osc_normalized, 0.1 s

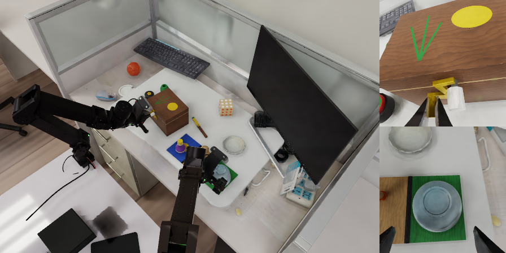R 287 -179 77, 64 -2 -77, -3 -100 0, 86. L 305 218 73, 88 -2 -48, -13 -97 -21, 11. Camera -150 -491 1063, 43 43 -79, 71 -70 0

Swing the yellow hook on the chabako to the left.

[0.000, 0.000, 0.000, 0.000, 0.000, 0.000, -1.00, 0.002, 0.001, -0.015, -0.150, 0.021, 0.000, 1.00]
